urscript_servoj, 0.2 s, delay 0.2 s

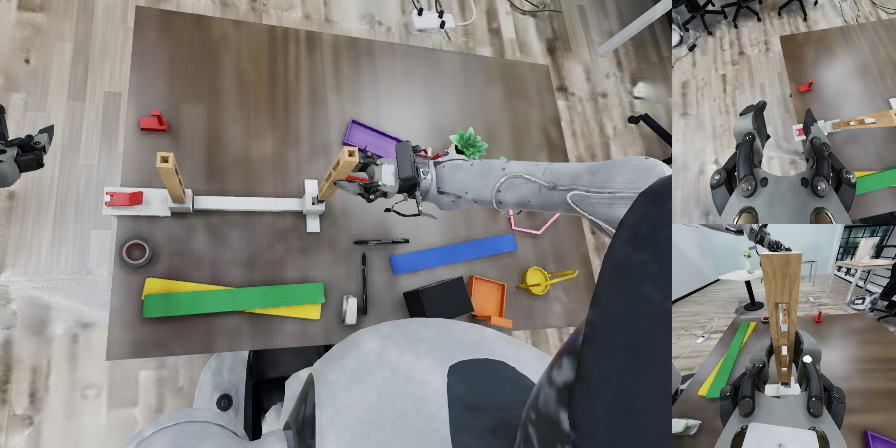R joints -166 69 114 -82 -16 -22 -67, 403 10 213, 3 100 0, 100 -3 -3, 28. L joints -33 20 35 -108 12 -10 -24, 434 490 270, 82 -16 -56, -19 -98 0, 47. Camera 141 208 875, 24 -26 -94, -6 -96 26
servoj([-2.8962, 1.2010, 1.9909, -1.4296, -0.2737, -0.3900, -1.1612]) # right
rq_move(195) # right
servoj([-0.5674, 0.3535, 0.6092, -1.8874, 0.2088, -0.1768, -0.4128]) # left
rq_move(156) # left

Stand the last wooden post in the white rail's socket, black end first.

servoj([-2.9404, 1.2393, 1.9917, -1.3592, -0.3011, -0.3910, -1.1964]) # right
rq_move(255) # right
